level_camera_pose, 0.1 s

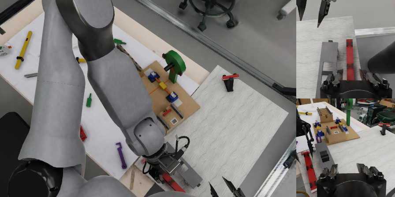R 223 900 71, -27 58 77, 94 0 34, 47. L 70 945 89, 26 93 -27, -71 0 -70, 39. Camera 1016, 0 93 37, 100 0 0
R556725268473558577594500534047 L517736272526593473429500430039

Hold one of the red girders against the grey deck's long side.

R556725268473558577594499534046 L519739271526593473429500430040
